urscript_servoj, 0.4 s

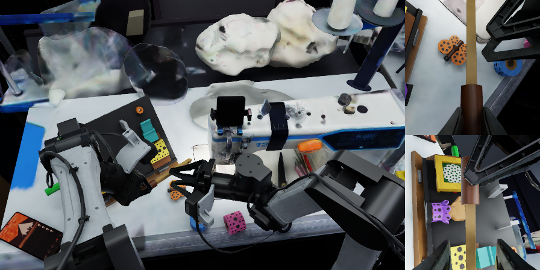R joints 39 101 30 66 -31 -74, 273 124 136, 34 94 -10, 34 -2 94, 38. L joints 18 82 66 -73 34 64, 254 195 152, 18 -52 -83, -74 -63 24, 17. Camera -95 109 820, 58 -7 -81, -13 -99 0
servoj([0.6880, 1.7707, 0.5151, 1.1452, -0.5363, -1.2953]) # right
rq_move(156) # right
servoj([0.3228, 1.4345, 1.1450, -1.2765, 0.5882, 1.1160]) # left
rq_move(212) # left

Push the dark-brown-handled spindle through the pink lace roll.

servoj([0.7273, 1.8171, 0.5607, 1.1511, -0.4792, -1.2898]) # right
rq_move(158) # right
rq_move(255) # left
